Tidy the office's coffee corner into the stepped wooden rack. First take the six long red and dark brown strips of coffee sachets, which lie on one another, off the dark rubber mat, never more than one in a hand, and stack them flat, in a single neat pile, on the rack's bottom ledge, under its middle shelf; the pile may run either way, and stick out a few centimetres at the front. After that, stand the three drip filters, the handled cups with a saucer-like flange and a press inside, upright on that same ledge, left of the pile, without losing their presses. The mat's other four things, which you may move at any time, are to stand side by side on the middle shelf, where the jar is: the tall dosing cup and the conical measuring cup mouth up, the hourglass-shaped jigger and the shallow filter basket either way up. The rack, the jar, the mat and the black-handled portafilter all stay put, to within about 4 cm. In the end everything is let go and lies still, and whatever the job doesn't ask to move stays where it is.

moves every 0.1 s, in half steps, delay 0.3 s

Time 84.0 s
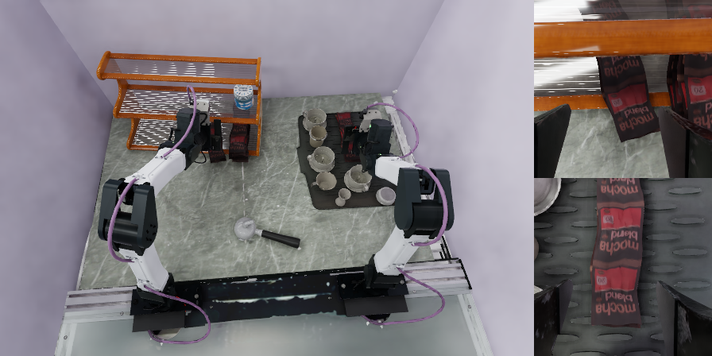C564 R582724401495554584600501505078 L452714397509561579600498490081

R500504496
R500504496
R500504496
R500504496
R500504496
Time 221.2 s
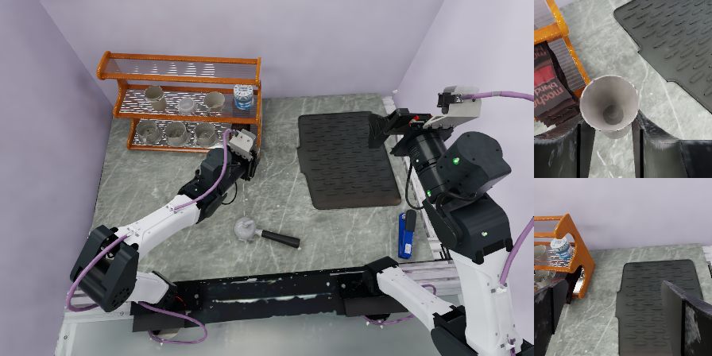C564 R566619345487504599598517512087 L487690368547528584587500451031

L337516515494480506490
L345516519494482504490
L353510521494486504490
L364496532498490502490
L371486545500492502490
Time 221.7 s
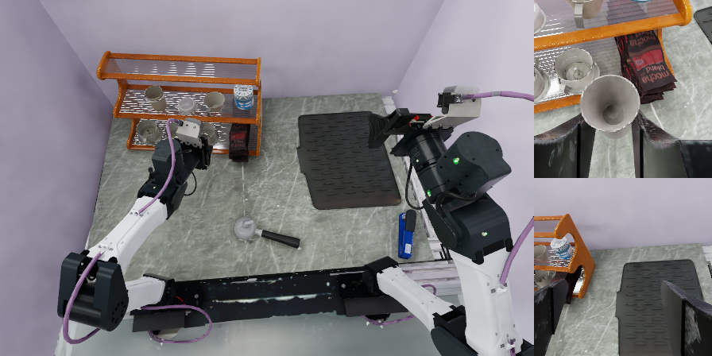C564 R566619345487504599598517512087 L451689375524530592597499475031

L378472559504496502490
L384468563506498504490
L386466565506500504490
L386468567506500504490
L394468562504502502490
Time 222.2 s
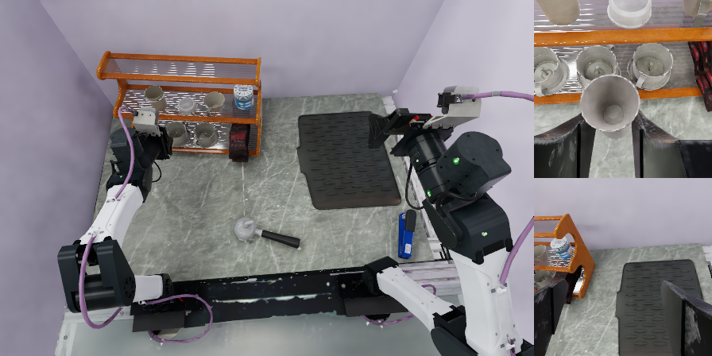C564 R566619345487504599598517512087 L418689386510533594600498491031

L403470556504502502490
L423472546504504502490
L438474536504504502490
L459478524504506504490
L473480514504506504490
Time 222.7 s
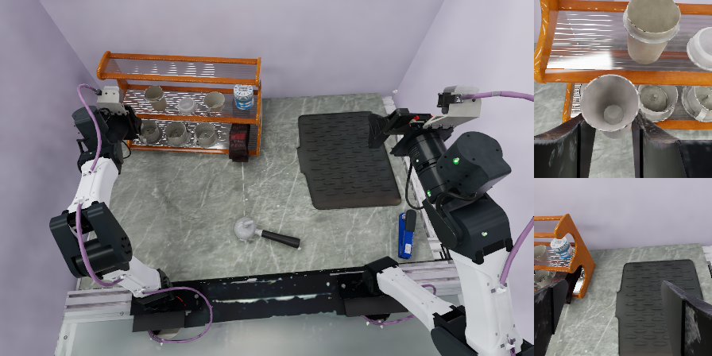C564 R566619345487504599598517512087 L396685398503532595600498497031

L488484505504506504490
L498486500504508502490
L502486500504508502490
L502486498504508502490
L502486500504506502490
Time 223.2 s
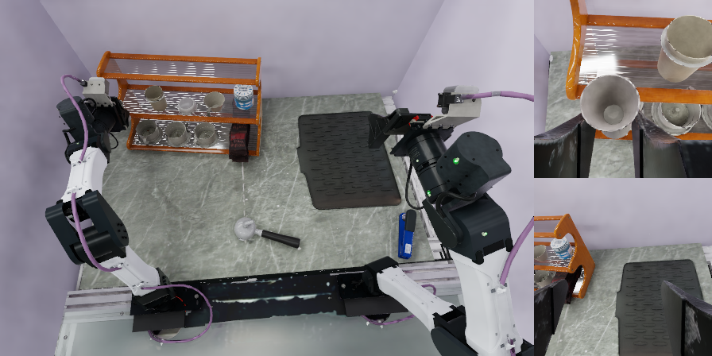C564 R566619345487504599598517512087 L391683401502532595600499498031

L500486500504506504490
L500488500504504502490
L500490500
L502494498
L502494500
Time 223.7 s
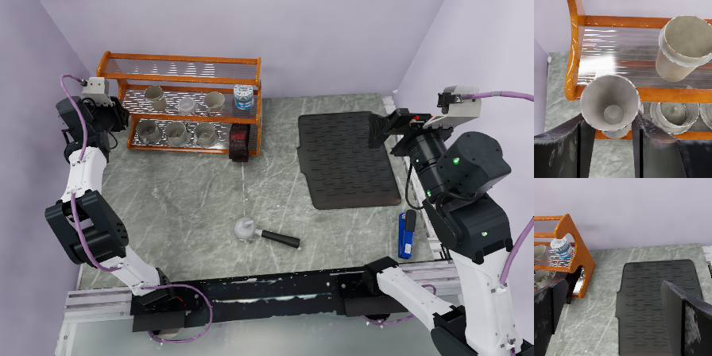C564 R566619345487504599598517512087 L391683401504531595600499496031

L500494500
L500496500
L500494500
L500496500
L500496500
L500496500
L500496500
L500496500
L500496500
L500502506
L499506512
L500514526
L498522538498500500490
